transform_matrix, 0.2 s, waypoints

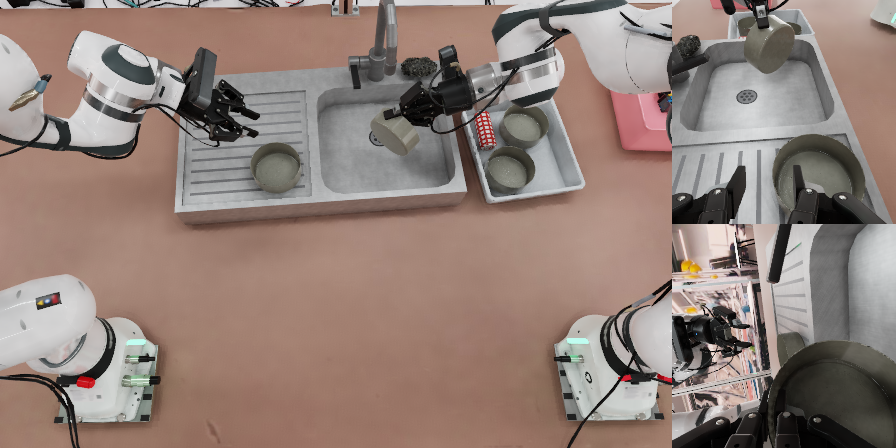R 487 -82 189, -16 95 -28, -5 -29 -96, 10. L 464 219 193, -1 -77 -64, -100 2 0, 43. Camera -99 33 1037, 36 1 -93, 0 -100 -1
right matrix: 0.986 -0.055 -0.156 0.487 0.134 -0.291 0.947 -0.082 -0.097 -0.955 -0.280 0.189; gripper: 0.010
left matrix: -0.012 -1.000 -0.012 0.464 -0.642 0.017 -0.767 0.219 0.767 -0.002 -0.642 0.193; gripper: 0.043

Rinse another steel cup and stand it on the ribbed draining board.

right matrix: 0.876 -0.470 -0.108 0.475 0.053 -0.129 0.990 -0.092 -0.479 -0.873 -0.088 0.211; gripper: 0.000
left matrix: -0.012 -1.000 -0.011 0.463 -0.643 0.016 -0.766 0.220 0.766 -0.003 -0.643 0.194
